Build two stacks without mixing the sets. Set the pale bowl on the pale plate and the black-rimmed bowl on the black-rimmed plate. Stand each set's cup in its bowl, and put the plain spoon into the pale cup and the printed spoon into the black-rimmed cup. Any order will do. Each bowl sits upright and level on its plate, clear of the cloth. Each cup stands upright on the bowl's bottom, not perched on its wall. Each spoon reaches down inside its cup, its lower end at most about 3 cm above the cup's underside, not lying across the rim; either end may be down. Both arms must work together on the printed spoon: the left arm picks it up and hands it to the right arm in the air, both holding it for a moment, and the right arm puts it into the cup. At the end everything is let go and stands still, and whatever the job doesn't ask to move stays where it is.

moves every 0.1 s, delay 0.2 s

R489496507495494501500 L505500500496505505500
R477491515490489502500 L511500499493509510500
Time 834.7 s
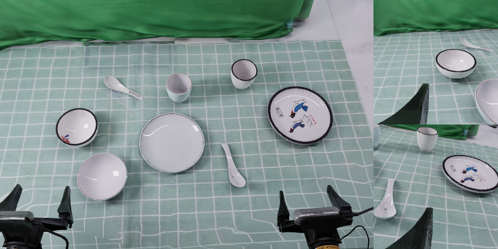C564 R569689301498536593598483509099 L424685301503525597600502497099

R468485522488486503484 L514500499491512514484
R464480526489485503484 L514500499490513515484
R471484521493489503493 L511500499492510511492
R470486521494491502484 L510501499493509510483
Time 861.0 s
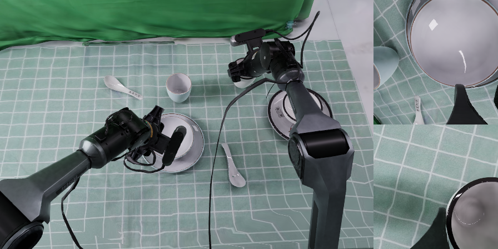C564 R545703392487590541596500530075 L479698340510593534455535418038

R535470478501509500490 L480508534497498506509
R534474477500508500490 L480508533497499506505
R535477476500508500490 L480509533497499506510
R536479475501509500490 L479510533497499506509
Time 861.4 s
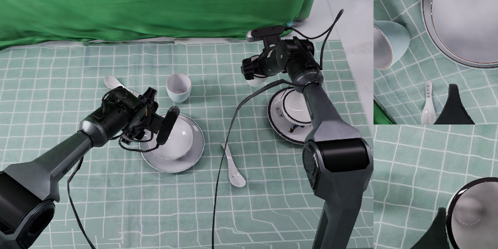C564 R554694386491590543598500521075 L474698352506593535456534417047

R535481475501508500490 L480510532497499506500
R536484475501508500490 L479510532497499505510
R536487477502508500490 L479510532497499505510
R534490479502508500490 L479511530497499505505
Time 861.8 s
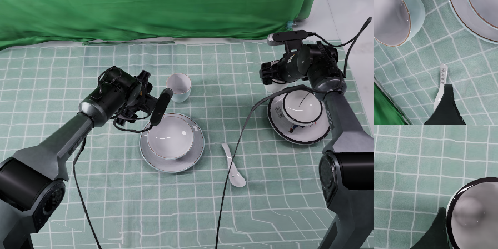C564 R566690378495590543599500512075 L469697364502593537455534417061

R524491486502505500490 L484512519496499504500
R519494489502504500490 L486512515496499504500
R517496490503504500490 L487512514496499504500
R516497490503504500490 L488512513496500504500
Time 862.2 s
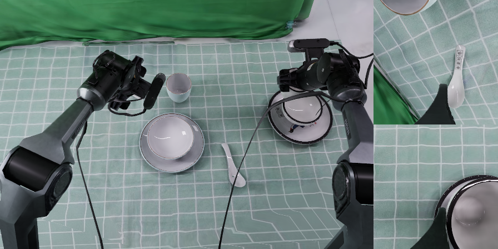C564 R575690372498591542600500505075 L464697373499593537456533417065

R515496491502504500490 L488513511496500504500
R513495493502503500490 L488513509496500503500
R511494495503502500490 L489512507497500503500
R510494495503502500490 L490512505497500503500
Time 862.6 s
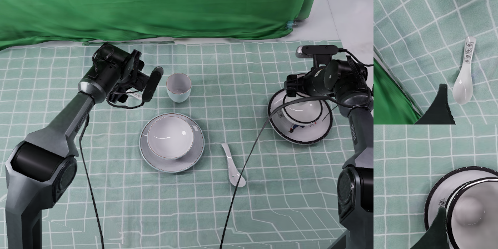C564 R579691369500591542600500501075 L462698378497593538456533417065

R509494496503502500490 L491512505496500503500
R508494496502502501490 L491512506496500503500
R508494496502502501490 L491512504496500503500
R505494498502502501490 L492512501496500502500
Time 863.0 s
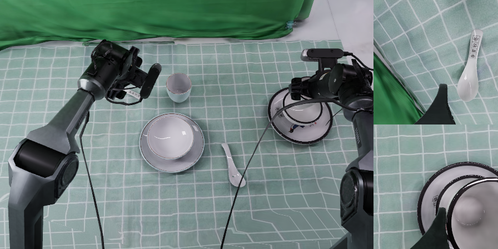C564 R582692368501591542600499499075 L461698381497592538456533417065

R503493499 L493512499496500502500
R501493500 L494512498496500502500
R501493500 L495512498496500502500
R501493500 L495512498496500502500
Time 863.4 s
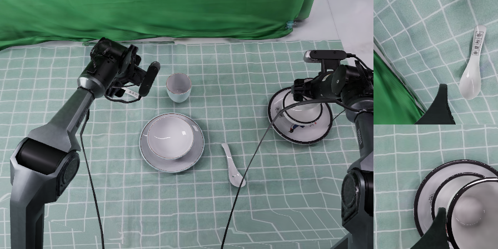C564 R583692367501591542600499499075 L460698381496592538455533417065

R501493500503501501490 L495512498496500502500
R501492500503501501490 L495512498496500502500
R501494501 L495511498496500502500
R502495501 L495509498497500501500
R502496500 L496506499
R501496500 L498504499
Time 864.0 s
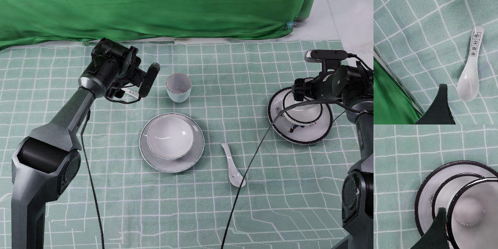C564 R583691367501590543600500498075 L460700381495593536455530416065

R501496500 L499503499
R501496501 L499504499
R501495501 L499504499
R501495501 L499503499
R501495501 L499504499
R501495501 L499504499
R501495501 L499504499
R500496501 L499504499
R500497501 L499503499
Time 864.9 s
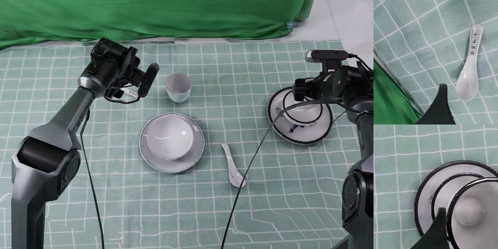C564 R583691367501590543600500498075 L459700381495593536455530416065

R500498500 L499504499
L499504499
L499503499
L499504499
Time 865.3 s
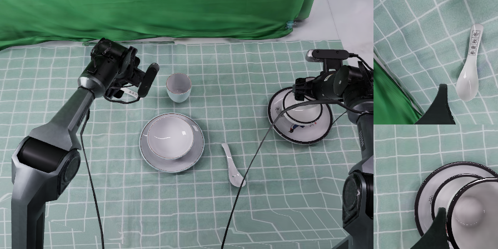C564 R583690367501590544600500498075 L459700381495593536455530416065

L499504499
L499504499
L499504499
L499503499
R500515499499500498490 L498514501496499501469
R499530499497500497490 L497524503494498502469
R499538499497500496490 L497529504493498502483
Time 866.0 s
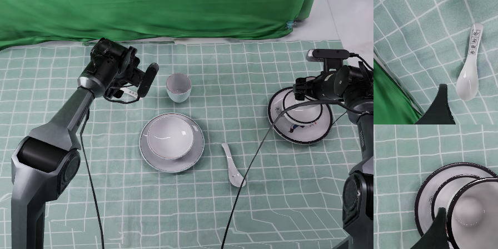C564 R583691367501590544600500497075 L459701382495593536455530416052

R498535500497499497490 L496535505493498502500
R497529501498499498490 L496538507494498501500
R497520501 L497533506496498501500
R497514501 L498530505497499500500
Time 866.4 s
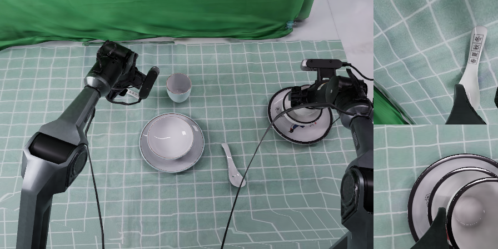C564 R584701366504590543600497497075 L458712384492595529456522413035

R498512501 L500528505
R498510500 L501519507
R498508500 L501513506
R498507499498499499525 L501512504
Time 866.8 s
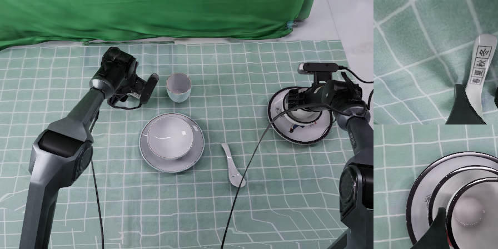C564 R583703367504590543600497497075 L457720384490596526456520412035

R498507499498499499525 L501512502
R498506498498499499516 L501513500499500500491
R498505497497499499500 L501513500499500500491
R497492491497499499500 L501512499499500500469
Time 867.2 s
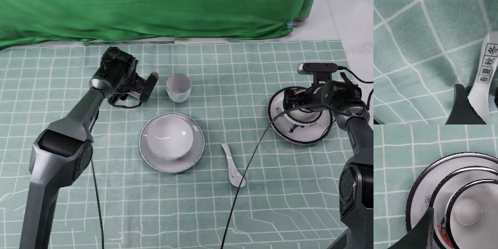C564 R583703367504590544600497497098 L457720386491596527456521412031

R496479484497499500500 L501512499499500500473
R495471480497499500500 L501512499498500500484
R495477484495504505500 L500511498498500500484
R494486490494509509500 L500511498498500500484
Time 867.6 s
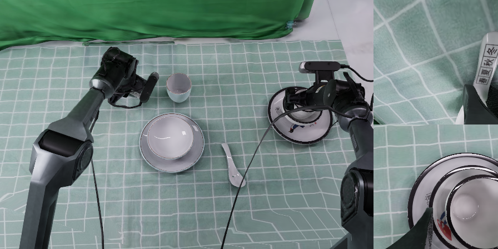C564 R583696364504589545600497498098 L457721386491596528456522413016

R491492496494512513487 L500496497
R488494498494513515487 L500481497499500500490
R490498499495510511493 L500481497
R488501500494509511485 L508472497502496493490
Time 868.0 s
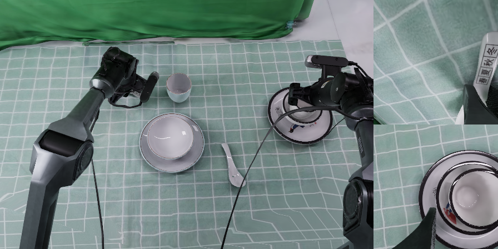C564 R581690363499591542599507488087 L457720386491596528456521412016

R486502501493510513485 L517463497506492487490
R488504501494508510493 L515468498506493488490
R487503501494508510485 L521468499506493488490
R486503501494508511485 L527469498506493487490
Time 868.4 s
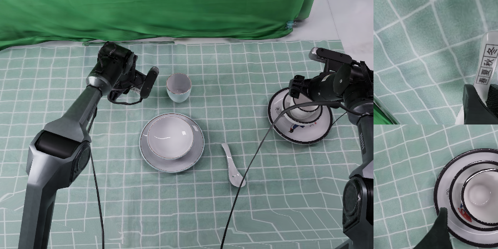C564 R577688364493591540596518477072 L459712385496595530463526411016

R485503502494507511493 L530469497506492487490
R484503502494507511485 L538468496508493486490
R484503502494508511486 L542470495508493486490
R483503502493508511493 L544472495507493486490
